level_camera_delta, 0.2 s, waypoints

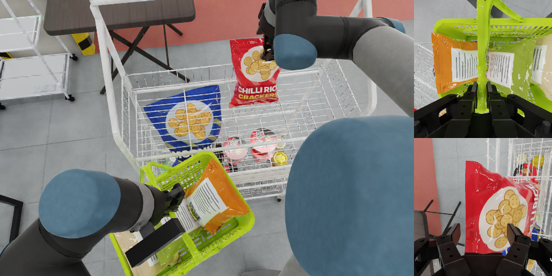R 161 569 562, -5 94 33, 13 34 -93, 66. L -78 576 102, 24 96 14, -80 27 -53, 11. Camera 1651, 0 91 42, 100 -1 0

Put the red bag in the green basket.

R500503500500500501519 L500501500499500501489
